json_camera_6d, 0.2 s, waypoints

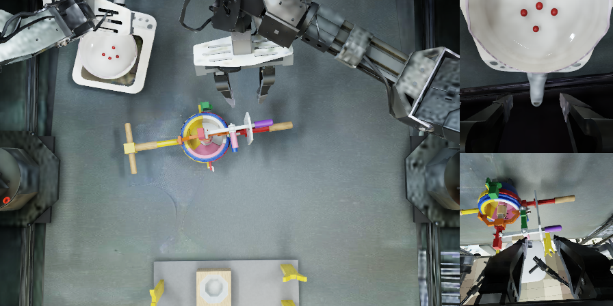R 27 -92 676, 9 55 83, 99 -9 -4, 38. L -238 -271 761, 9 -43 90, -98 -18 1, 51. Camera 849, 0 -7 -100
{"right": {"position": [0.027, -0.092, 0.676], "rotation": [-0.052, -0.831, 0.554, 0.995, -0.092, -0.044], "gripper": 0.038}, "left": {"position": [-0.238, -0.271, 0.761], "rotation": [-0.153, 0.885, 0.439, -0.984, -0.176, 0.011], "gripper": 0.051}}

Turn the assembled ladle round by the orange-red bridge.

{"right": {"position": [0.014, -0.084, 0.654], "rotation": [0.266, -0.877, 0.400, 0.961, 0.209, -0.182], "gripper": 0.038}, "left": {"position": [-0.237, -0.270, 0.762], "rotation": [-0.150, 0.889, 0.434, -0.985, -0.172, 0.011], "gripper": 0.050}}
